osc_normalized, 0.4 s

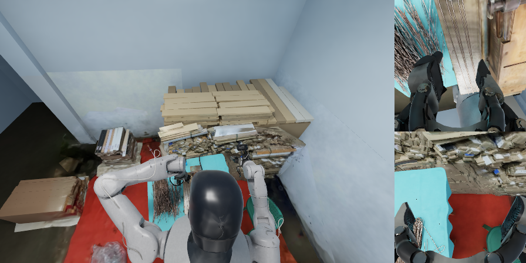R 557 -251 184, 81 12 -57, 13 -99 -2, 121. L 356 130 163, 6 -15 -99, 2 -99 15, 41. Camera -71 46 1128, 67 1 -74, 4 -100 2

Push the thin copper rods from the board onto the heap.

[0.000, 0.000, 0.000, 0.000, 0.000, 0.000, -1.00, -0.132, -0.114, -0.097, 0.067, 0.062, 0.106, 0.31]
